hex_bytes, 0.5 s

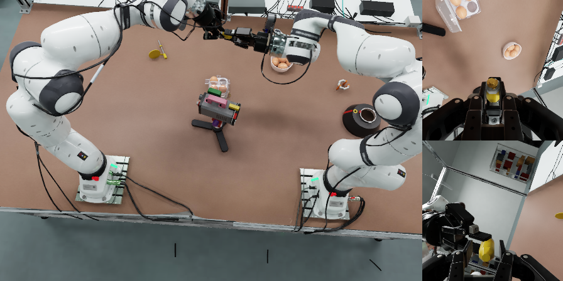R 72 860 779, -97 -2 25, 6 95 31, 46. L 51 854 780, 54 83 12, 25 -30 92, 22. Camera 1276, 1 93 36, 100 -1 0

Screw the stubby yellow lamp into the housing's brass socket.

7FE7FC8007F780D80FEE58058037FF800800800FFF
